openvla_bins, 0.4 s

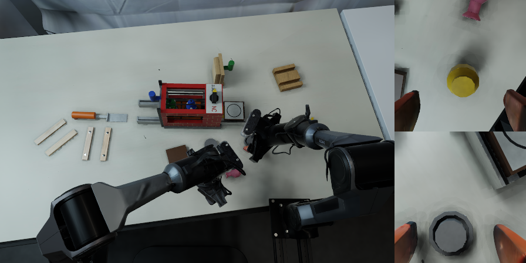R 176 23 895, -34 11 93, 50 -82 28, 66. L 22 140 792, -2 33 94, 53 80 -27, 77. Camera 869, 2 -33 -94

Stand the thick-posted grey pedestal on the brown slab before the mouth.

127 128 128 128 128 128 166 128 128 128 128 128 128 197
